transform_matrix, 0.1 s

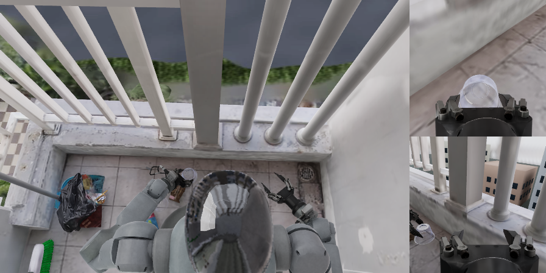R 295 -235 288, 76 55 -35, 61 -79 8, 73. L 373 144 41, 44 -40 -81, -67 -74 0, 71. Camera -4 30 1555, 37 2 -93, 1 -100 -1
right matrix: 0.231 0.610 0.758 0.295 0.273 -0.789 0.551 -0.235 0.934 0.080 -0.348 0.288; gripper: 0.073
left matrix: 0.601 -0.668 0.439 0.373 -0.537 -0.744 -0.398 0.144 0.592 0.003 -0.806 0.041; gripper: 0.071

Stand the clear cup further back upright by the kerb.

right matrix: 0.152 0.664 0.732 0.298 0.278 -0.739 0.614 -0.215 0.949 0.110 -0.297 0.298; gripper: 0.065
left matrix: 0.601 -0.669 0.437 0.371 -0.544 -0.743 -0.390 0.144 0.586 -0.003 -0.810 0.053; gripper: 0.056
